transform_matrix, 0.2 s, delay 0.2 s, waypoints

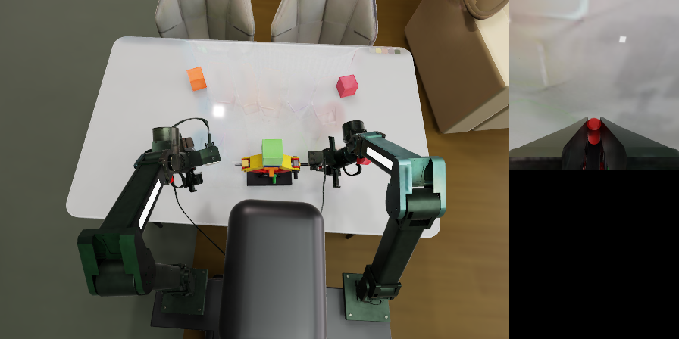R 381 -157 49, 2 44 -90, -100 -3 -4, 13. L 352 248 152, 37 -18 -91, 91 27 32, 63. Camera 46 49 949, 34 2 -94, 3 -100 -1
right matrix: 0.049 -0.999 0.021 0.381 -0.898 -0.035 0.438 -0.157 -0.437 -0.040 -0.899 0.049; gripper: 0.013
left matrix: -0.188 0.908 0.374 0.352 0.944 0.272 -0.185 0.248 -0.269 0.318 -0.909 0.152; gripper: 0.063

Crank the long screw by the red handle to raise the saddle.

right matrix: 0.033 -0.999 -0.015 0.349 -0.906 -0.036 0.422 -0.158 -0.422 -0.001 -0.906 0.068; gripper: 0.000
left matrix: -0.185 0.911 0.368 0.352 0.942 0.272 -0.199 0.248 -0.282 0.310 -0.908 0.153; gripper: 0.064
